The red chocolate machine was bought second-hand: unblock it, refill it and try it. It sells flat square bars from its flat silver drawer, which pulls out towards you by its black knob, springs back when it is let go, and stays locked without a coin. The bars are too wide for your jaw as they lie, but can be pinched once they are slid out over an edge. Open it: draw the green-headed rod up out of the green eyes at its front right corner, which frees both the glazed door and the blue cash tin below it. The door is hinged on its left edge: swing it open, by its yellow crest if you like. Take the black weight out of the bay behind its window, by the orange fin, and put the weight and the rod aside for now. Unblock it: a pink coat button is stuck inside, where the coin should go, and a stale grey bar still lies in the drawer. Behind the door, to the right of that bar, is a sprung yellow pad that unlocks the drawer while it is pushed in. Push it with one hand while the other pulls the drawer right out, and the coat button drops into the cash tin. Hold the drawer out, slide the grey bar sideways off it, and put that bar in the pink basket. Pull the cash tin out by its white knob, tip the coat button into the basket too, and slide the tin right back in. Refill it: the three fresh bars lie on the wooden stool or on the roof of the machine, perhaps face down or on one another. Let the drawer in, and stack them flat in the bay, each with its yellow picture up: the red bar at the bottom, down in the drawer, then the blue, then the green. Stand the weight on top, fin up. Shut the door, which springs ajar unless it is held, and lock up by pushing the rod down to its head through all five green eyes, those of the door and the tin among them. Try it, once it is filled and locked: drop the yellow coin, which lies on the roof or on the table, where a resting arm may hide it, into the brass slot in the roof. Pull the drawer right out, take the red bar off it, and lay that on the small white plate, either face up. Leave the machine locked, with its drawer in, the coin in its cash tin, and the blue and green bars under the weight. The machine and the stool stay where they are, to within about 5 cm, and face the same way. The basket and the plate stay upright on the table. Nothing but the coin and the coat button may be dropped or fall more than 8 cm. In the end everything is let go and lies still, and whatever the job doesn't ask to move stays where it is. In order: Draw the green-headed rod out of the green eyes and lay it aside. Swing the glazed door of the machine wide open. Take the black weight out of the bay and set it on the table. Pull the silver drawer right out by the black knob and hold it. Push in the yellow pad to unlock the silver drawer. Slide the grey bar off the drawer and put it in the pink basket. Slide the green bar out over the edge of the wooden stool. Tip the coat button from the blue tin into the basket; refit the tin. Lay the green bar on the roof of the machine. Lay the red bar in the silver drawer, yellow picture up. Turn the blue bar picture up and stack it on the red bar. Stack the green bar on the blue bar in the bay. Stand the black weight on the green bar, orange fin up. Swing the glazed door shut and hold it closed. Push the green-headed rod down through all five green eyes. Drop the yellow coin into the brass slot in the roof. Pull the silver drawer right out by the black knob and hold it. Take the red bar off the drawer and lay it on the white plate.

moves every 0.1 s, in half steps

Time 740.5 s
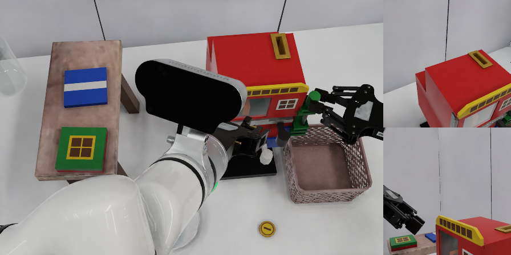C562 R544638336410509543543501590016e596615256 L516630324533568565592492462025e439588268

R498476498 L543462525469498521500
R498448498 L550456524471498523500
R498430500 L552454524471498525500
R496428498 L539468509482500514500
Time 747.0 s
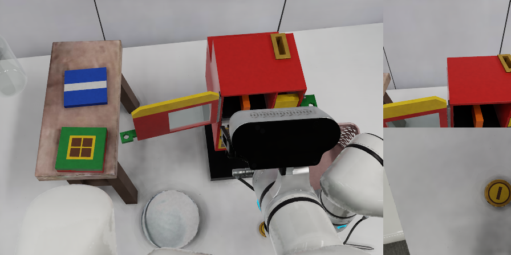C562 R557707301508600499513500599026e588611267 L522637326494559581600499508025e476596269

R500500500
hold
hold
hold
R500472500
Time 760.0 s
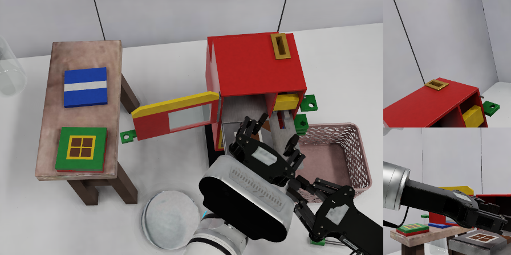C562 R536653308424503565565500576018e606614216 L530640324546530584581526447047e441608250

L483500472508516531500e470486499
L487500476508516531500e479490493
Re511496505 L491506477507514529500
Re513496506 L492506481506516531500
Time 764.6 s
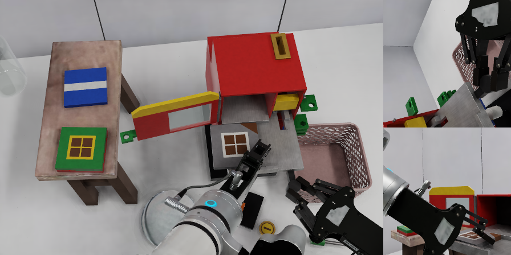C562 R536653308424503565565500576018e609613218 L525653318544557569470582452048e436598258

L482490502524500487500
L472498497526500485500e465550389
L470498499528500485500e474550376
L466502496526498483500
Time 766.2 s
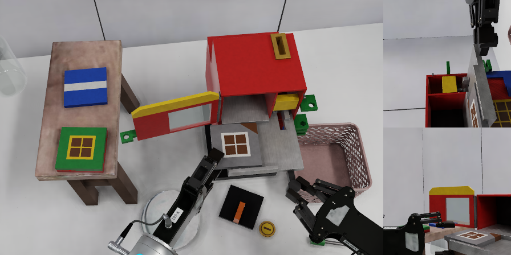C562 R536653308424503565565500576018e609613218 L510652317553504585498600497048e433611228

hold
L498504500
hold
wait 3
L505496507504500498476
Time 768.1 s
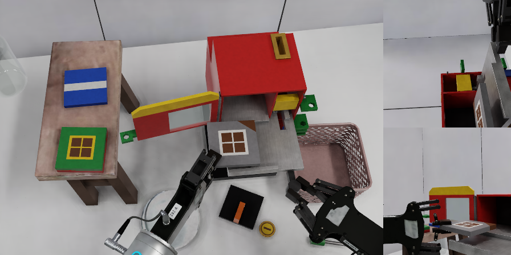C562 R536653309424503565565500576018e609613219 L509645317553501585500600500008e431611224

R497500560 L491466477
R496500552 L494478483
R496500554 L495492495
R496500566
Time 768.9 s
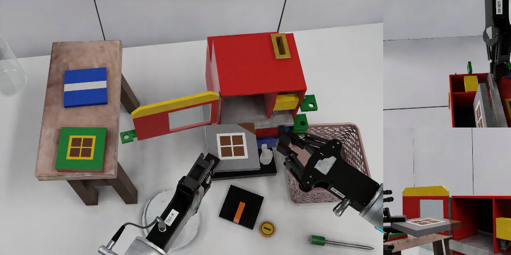C562 R535653327424503565565500576018e608615234 L508641314553501585499600499008e429609219

R501500510500502500513
R502500504500502500510
R505500505
R507498507
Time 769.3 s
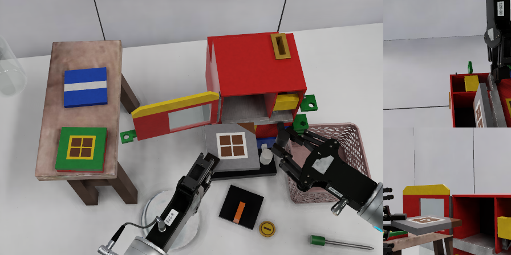C562 R534653327424504564564500577029e608615234 L508641314553501585499600499008e429609219

R507498507
R505498507
R522496482
R541494458498500504500
R516484448487500511500
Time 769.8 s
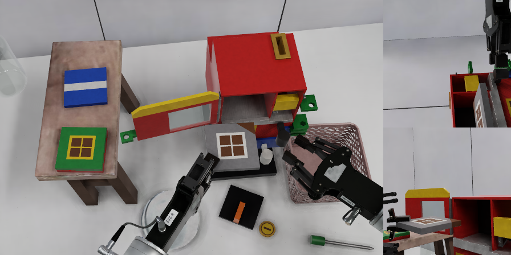C562 R538652322424503565565503576029e610614230 L508641314553501585499600499008e429609219

R480470449480500518500
R480476467488498513500
R487484476487500511500
R479480475484500514500 Le505504491
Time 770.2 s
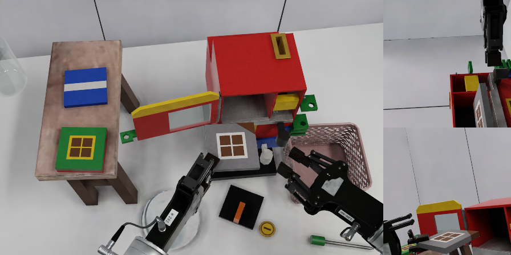C562 R534648316423502564564517575029e612612223 L508641314553501585499600499008e429609219

R473476473486500515500 Le505504491
R487490486491500507500
R489490487493500505500
R489490487491500507500
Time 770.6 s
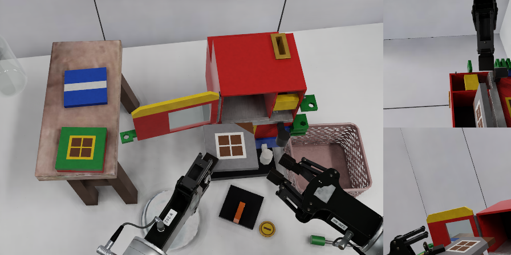C562 R529643312423501564561528574029e612612220 L508641314553501585499600499008e429610218

R487488486493500507500
R493494491493500505500
R493494491495500505500
R493494491496500504500
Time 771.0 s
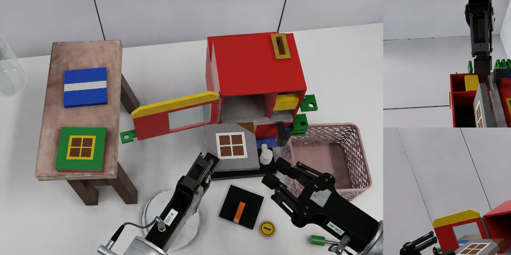C562 R527642310423501563560533573029e612611218 L508641314553501585499600499008e429610218

R493494491496500504500
R493492493496500504500
R495496493496500504500
R497498494
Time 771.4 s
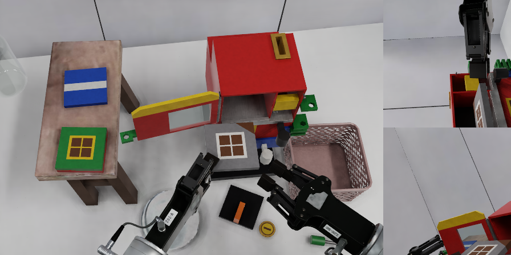C562 R526641308423500563559537572029e612611217 L508641314553501585499600499008e429610218

R500500498462500530500
R500500498429500558500
R502500500422500563500
R502500500420500563500
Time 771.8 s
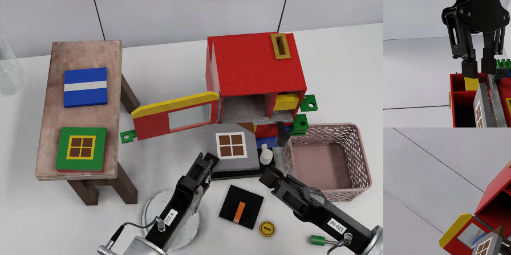C562 R525640308423500563538580547029e615610219 L508641314553501585499600499008e429610218

R504502500420500563500
R502500500420500565500e516492520
R502500500456500535500e507498509
R500500500493498505500
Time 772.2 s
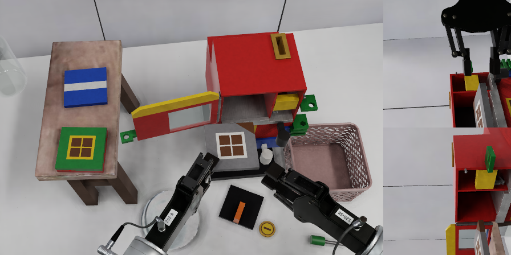C562 R526640308423501564500600499029e618608223 L508641314553501585499600499008e429610218

hold
hold
hold
hold
R487504509
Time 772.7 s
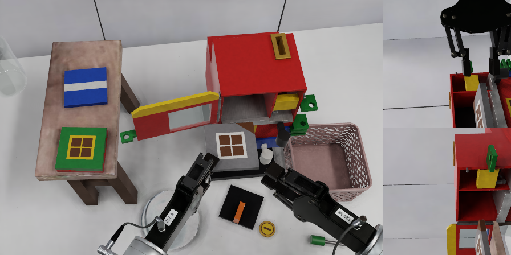C562 R525640308422501563501600500029e618608224 L508641314553501585499600499008e429610218

R476506519498500500500
R471502523
R478500520
R482500518
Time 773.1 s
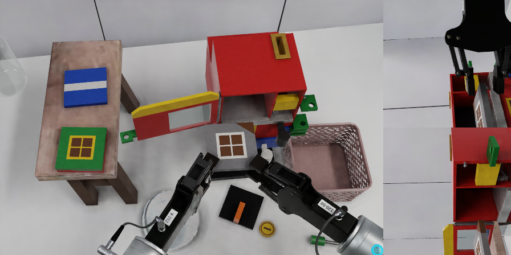C562 R521641312422501563501600499029e616611227 L508641314553501585499600499008e429610218

R484498516
R491498511500502500470
R497498506500502500470
R502498504500500502483
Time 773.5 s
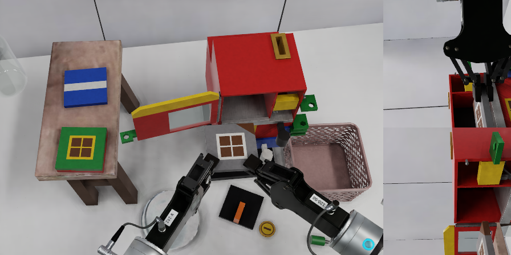C562 R519641313422501563501600499008e614612228 L508641314553501585499600499008e429610218

R502502502500500500493
R502502502500500500493
R502502502500502500493
L500500500500500500523
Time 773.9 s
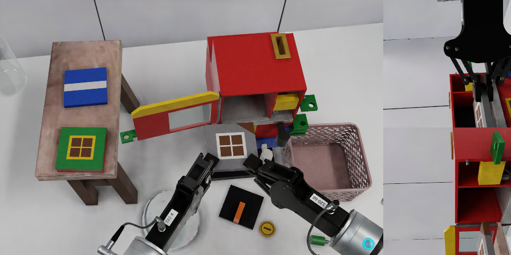C562 R519641313422501563500600499008e614612228 L508641314553501585499600499010e429610218

L500500500500500500523
L500500500500500500518
hold
hold
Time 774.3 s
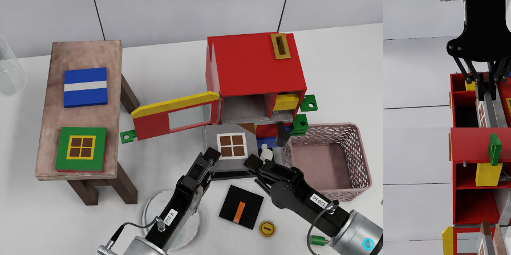C562 R519642313422501563501600499008e614612228 L508641314553501585499600499030e429610218

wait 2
R529500495498500498493
R557500491
R554510488487502486493 L480500478498498498494
R534516488479504475493 L461500455496496496494
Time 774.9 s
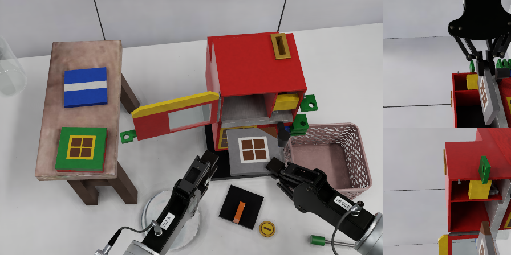C562 R527642312424509564506600493008e621607225 L506641311552500585501600499027e429609216

R517510490486502482493 L466506464
R513514491484504482493 L466504496491490489500
R511520491479506475493 L460500515484482478500
R513514489477506473493 L453500523481476476500e515504459
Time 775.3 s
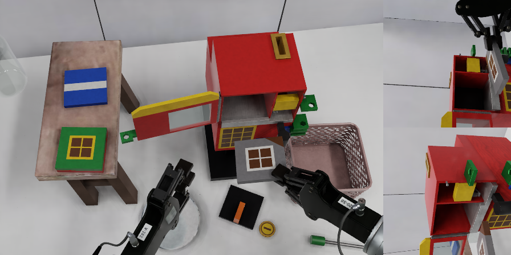C562 R529645310429530564521596479008e625602223 L498641311544502590512599492025e427607211

R519518490475506473493 L457502521480478478500e521506458
R523518493475504471493 L459502519481478476500
R525516497477504471493 L461502520479476475500
R534516504477502471493 L463498520479476475500
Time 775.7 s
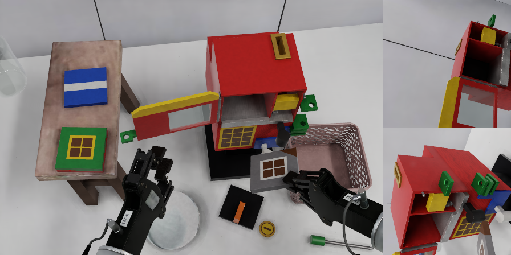C562 R535650309440554559537584461008e628600230 L490640315530509595530593481025e433609202

R541518507477502471493e522476591 L462498518479476475500
R552520522479500471493 L464498514480478478500
R557520533481498472493 L468498512483480476500
R545512529488498479493 L481500508488486482500
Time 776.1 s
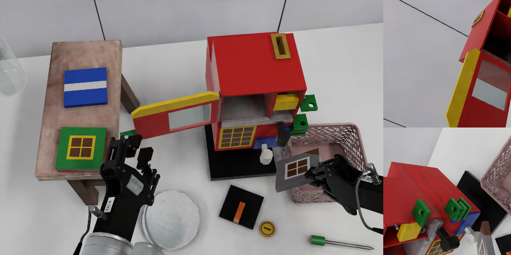C562 R544654313452573549551569448008e632592248 L483639319517518597546585476025e443611194

R542512533488498482493 L483498508488486484500
R550520540484498482493 L481496510486484482500
R555518549486498480493 L479494510487482476500e479504522
R551516550486496482493 L481498508486484480500
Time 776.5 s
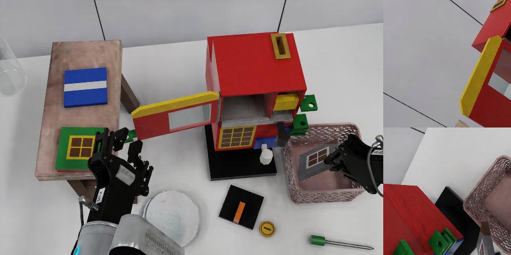C562 R554658320461583539559556442008e633581262 L478638321509525596559577475025e446612194

R548518552482496482493 L481496510486486484500
R546516552484500482493 L483496508488486484500
R537528545486498484493 L483498510486484484500
R534546538485498486493 L479498512484482482500
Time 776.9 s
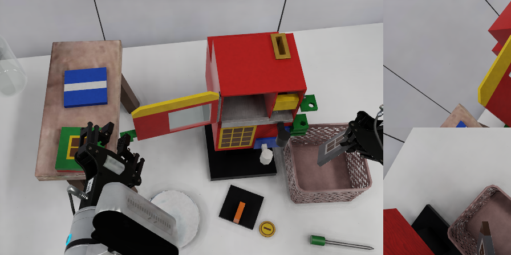C562 R562663329469590530566543439008e629574272 L474638322502533594568569474025e443613200

R525540527487500490493 L485494510488486482500e487508541
R507548511493500495493 L485498508486486482500e488508547
R500564502 L481498512482484482500
R498550496 L487498511487488486500
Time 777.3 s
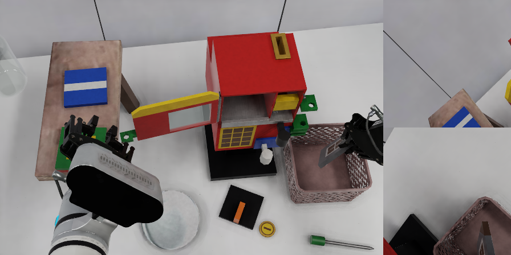C562 R565673333474593525568536436008e623578276 L470637324496543590579556477025e442616210

R498550496 L491500511488488484500
R500564500 L484502512482484480500
R501550494 L491498509487488486500e489498557
R497532494 L495502509487490486500e484492565
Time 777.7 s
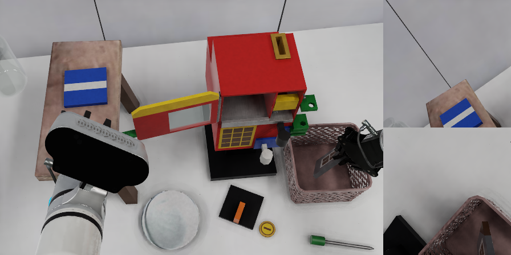C562 R566684332474593524568536436008e620585275 L467637326493552585588544480025e443617220

R498528500 L484506514480486484500
R500522496500498500523 L482508520476482477500
R500508496500498500523 L490514521476484477500
R500502498500500500517 L490518521476484477500e485472577
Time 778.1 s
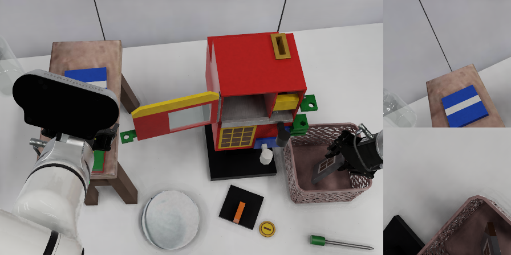C562 R565687333473593525568537436027e619587275 L463640330492568573596525487025e444614236

L489520523476484477500e477466574
L483522528474488481500
L485526528474488479500
R502488500 L489528529474488479500
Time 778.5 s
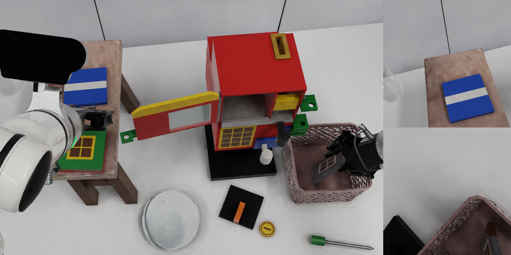C562 R565687333473593525568537436028e619587275 L460645335496580560599510493025e441609248

R502474500 L489530529472488479500
R504454502 L496514518485494486500
R502446504 L501496508
R502460504
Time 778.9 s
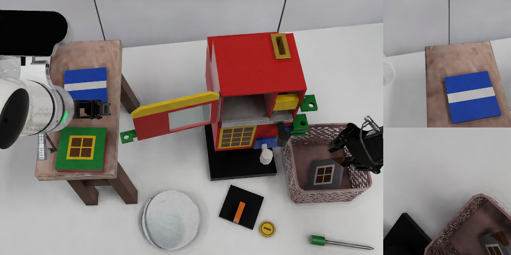C562 R565679332473593525568536436028e622582275 L458649338502587550600499498025e441604255

R504468502
R502468502
R501468506
R502474504
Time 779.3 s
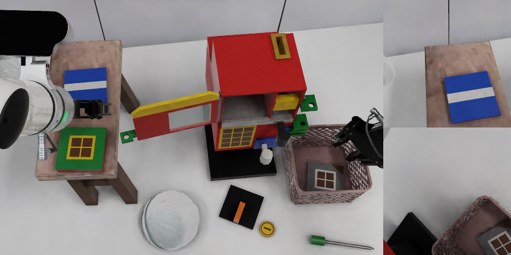C562 R565674332473593524568536436028e623579276 L458649338502587550600499498025e441604255

R502478502
R500482502
R500484502
R500484502
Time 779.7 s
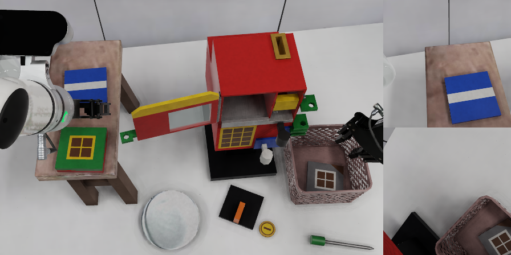C562 R566671332473593524568536436028e624577276 L458649338502587550600499498025e441604255

R500484502
R500486502
R500490502
R500494502
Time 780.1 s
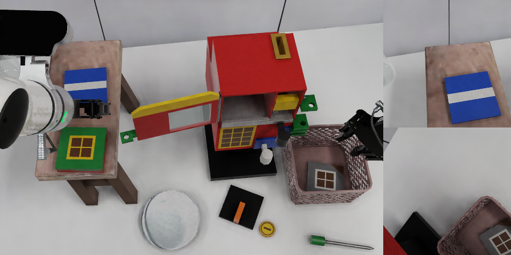C562 R566669332473593524568536436028e624576276 L458649338502587550600499498025e441604255

R500496502
R500496502
hold
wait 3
R500500500512488499500 L494518501
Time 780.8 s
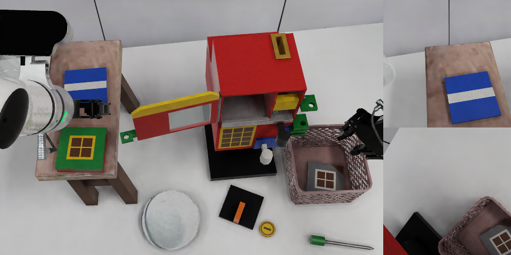C562 R566669333473593525568536436028e625576276 L458649338502587550600499498025e441604255

R498502500524478499500 L490534501
R503506494528476499500 L493534495
R503506492529474497500 L500524496
R501506492529474497500 L503514488
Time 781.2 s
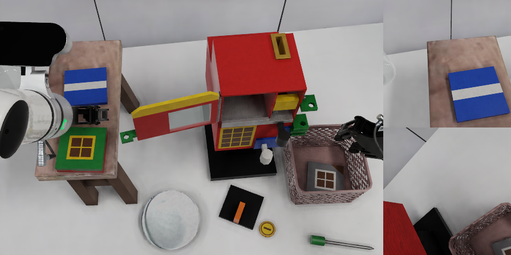C562 R564668333468586539579547461028e630579268 L457654338502586550600499498025e441606252

R499506492529476497500 L502510480
R497506490529478497500 L503506474
R489506487531476496500 L501504470
R484506484531478496500 L502504468
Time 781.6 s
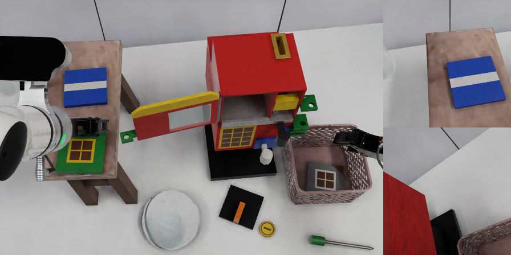C562 R563668332463577552585550487028e633584258 L457654334502586551600499498025e441608249

R482506484531480496500 L502506468e488504482
R478504483531480496500 L502500480e489498495
R476504483531480494500 L497494494
R474502483531482494500 L494478499498496496500
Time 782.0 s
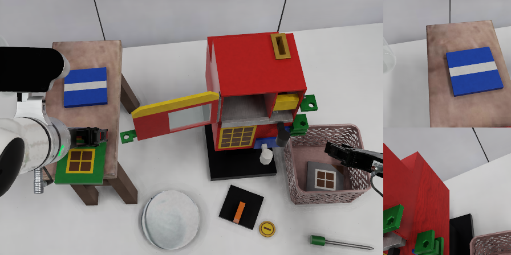C562 R560668330458567561588546509028e633593246 L457654330502587550600499498025e439608247

R472502483533484492500 L494466499499496488500
R468506480533486490500 L489476491501494478500
R462506477531486490500 L482494480499490470500
R456504479529488489500 L479504473498486466500
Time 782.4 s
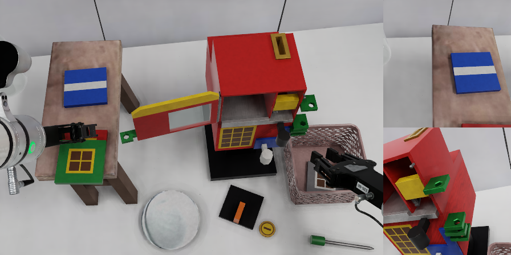C562 R552668327455553572589531533028e623605229 L455649328514585550598481504025e435608243

R454504479532490488500 L479504475498486464500
R448506478532490486500 L481506472500488464500
R444508477530492485500 L483506472500488464500
R438508479530494483500 L485510470502488464500
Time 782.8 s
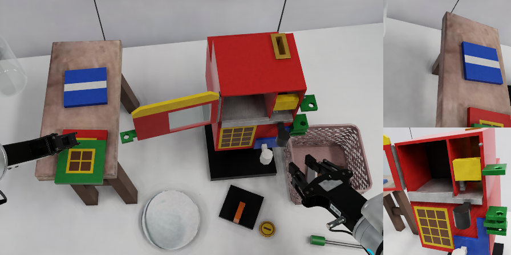C562 R543669323455540580588509546028e606613215 L451650323532579553589457511025e433610234

R432512478528494483500 L485508470504488464500
R455506489515498494500 L488512468502488462500
R482500498 L491512471504488462500
L493512471506486464500
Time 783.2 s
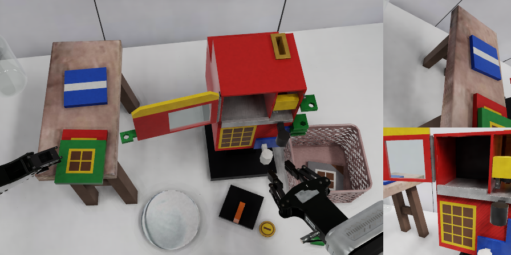C562 R536669321455534582588500548028e591615209 L448651317546567559575435515025e434612225

R498504498 L495512471506488464500
R498504498 L497512473506488462500e508506465
L499510478508488463500
L498510480508486465500
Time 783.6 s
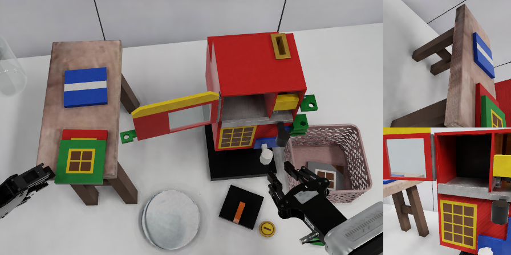C562 R535670321455535582588500548028e590615208 L447653312556550566555418515025e436614219

L502508482508488467500
L505506489505492478500
L503504492505492478500
Re512500503 L503502490507492475500
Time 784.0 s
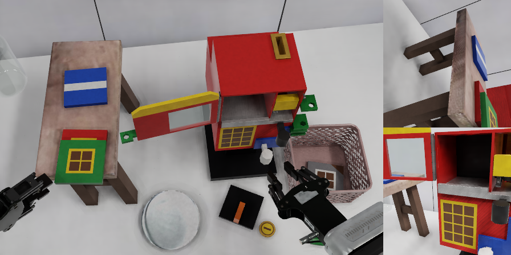C562 R535670321455534583588499548028e590615208 L447654309559536572538409514025e438615217

Re512500503 L503506490505492476500
L505502495505490474500
L507502495508488469500
L509500493510488465500
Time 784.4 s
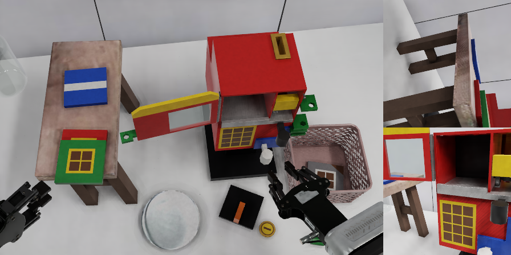C562 R536670321455535583588500548028e591615209 L447655307559523577522403512025e439615218

L509498495508488465500
L504498498504492480500
L500496502503498494500
hold
